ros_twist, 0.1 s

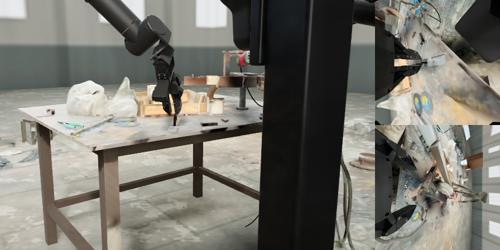R 274 -320 243, 79 24 -56, 30 -95 1, 108. L 277 173 63, 48 -32 -82, 55 83 0, 19. Camera -980 663 277, 90 -39 -19, -40 -92 0

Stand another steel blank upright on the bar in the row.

right_twist: {linear: {x: 0.000, y: 0.000, z: 0.000}, angular: {x: 0.00, y: 0.00, z: 0.00}}
right_gripper: {position: 0.108}
left_twist: {linear: {x: 0.038, y: -0.104, z: 0.066}, angular: {x: -0.03, y: -0.15, z: 0.25}}
left_gripper: {position: 0.019}
